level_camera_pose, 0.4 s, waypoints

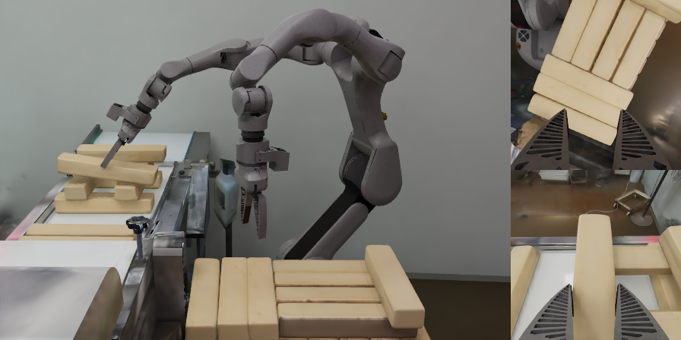R -542 679 1961, -59 81 0, 1 0 100, 76. L -6 645 1337, 0 100 0, 43 0 -90, 90. Camera 876, 0 34 94, 100 0 0
R364670740441581500501500600076 L499661584500600500543500410090

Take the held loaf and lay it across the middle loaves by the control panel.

R364672741441581501500500600071 L499661584500600500543500410089
